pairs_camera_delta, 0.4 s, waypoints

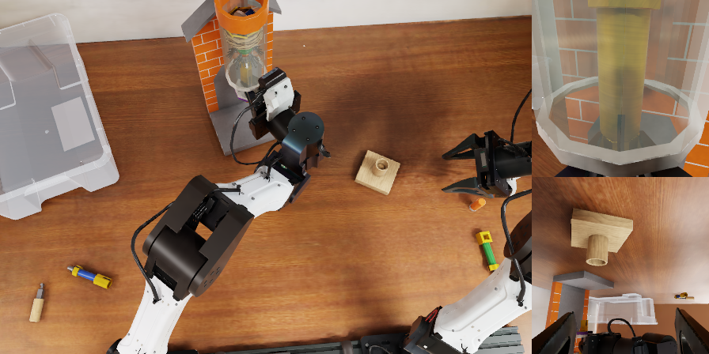R 342 -8 821, -70 16 70, -13 93 -34, 60. L -31 -174 824, -60 -75 29, 80 -57 18, 19. Camera 893, 0 -37 -93

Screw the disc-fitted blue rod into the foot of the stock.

R: grip=+1 | L: position x=+14 y=+20 z=-6 rotation rx=+0.2 ry=+0.2 rz=-0.4 grip=+39
